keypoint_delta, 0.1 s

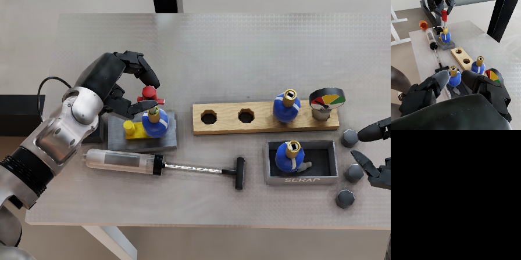R 219 680 258, -81 42 40, 44 0 90, 19, tips -11 69 128, -11 97 125, -47 42 59. L -93 703 360, 78 63 -5, 6 0 100, 22, tips 6 69 124, 7 98 130, 45 42 56. Camera 865, -3 92 39, 100 3 0

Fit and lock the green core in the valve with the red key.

R500500500498500495502500505t500501500i500500500m500500500 L498500500499503517497503482t501496501i501504501m500500500
